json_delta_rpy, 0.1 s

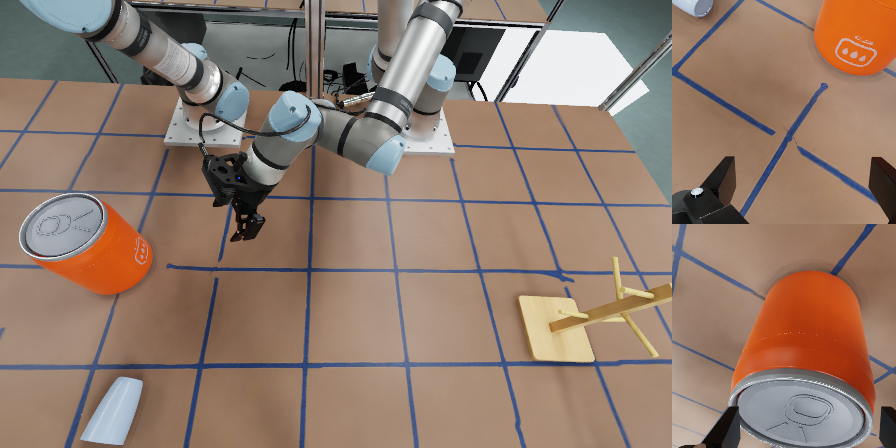R 582 -604 267, -15 51 -85, -86 -49 -14, 88. L 531 -183 212, 21 -54 -81, -86 -50 11, 88. Camera 871 15 817, -49 6 -87, 1 100 6

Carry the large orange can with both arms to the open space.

{"right": {"position": {"x": -0.5, "y": -2.3, "z": -3.0}, "rotation": {"roll": 0.3, "pitch": 0.2, "yaw": -0.8}, "grip": 1.00}, "left": {"position": {"x": -0.1, "y": -5.7, "z": -1.6}, "rotation": {"roll": -0.5, "pitch": -0.3, "yaw": -0.8}, "grip": 1.00}}
